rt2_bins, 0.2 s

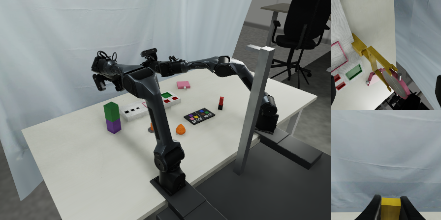R 560 43 234, 97 -2 -26, -2 -100 0, 16. L 505 206 223, 52 -60 -61, 75 -3 66, 95. Camera -481 634 722, 69 -48 -54, -58 -82 0

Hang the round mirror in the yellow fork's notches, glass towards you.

0 128 128 127 128 128 128 255 128 128 128 128 128 128 10
